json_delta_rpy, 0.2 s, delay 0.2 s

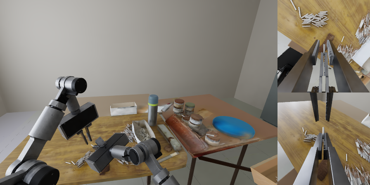R 629 203 124, 62 64 -46, 78 -60 21, 3. L 650 241 145, 17 -12 -98, 78 -59 21, 15. Base. Camera 128 1 581, 94 0 -34, 0 -100 1

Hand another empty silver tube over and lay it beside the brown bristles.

{"right": {"position": {"x": 35.5, "y": -29.7, "z": -40.2}, "rotation": {"roll": 1.5, "pitch": 5.8, "yaw": -7.9}, "grip": 0.00}}
